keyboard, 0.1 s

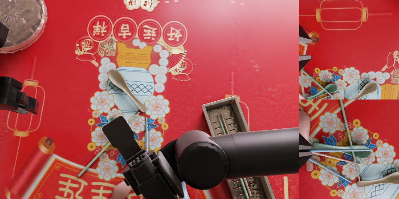R -25 763 68, -15 96 23, 82 -1 57, 4. L -272 689 188, 25 97 -2, 96 -25 -7, 21. Camera 851, 0 96 29, 100 0 0

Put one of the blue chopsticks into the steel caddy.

R> d1 w1 x4
